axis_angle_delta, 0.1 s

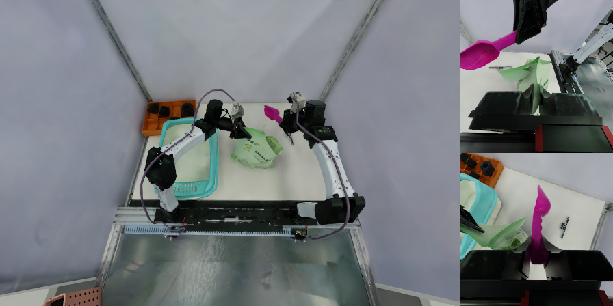R 368 -229 301, 77 38 -51, 42 -91 -4, 21. L 322 -70 278, -14 -98 -15, -98 12 15, 11. Camera -162 -7 970, 49 3 -87, 2 -100 -3

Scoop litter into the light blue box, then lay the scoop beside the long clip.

right position: -8.1 -1.4 4.5; rotation: -0.59 0.46 -0.66 7.6; gripper: 0.0
left position: 0.2 -0.1 -0.1; rotation: 0.00 -1.00 0.05 1.5; gripper: 0.0
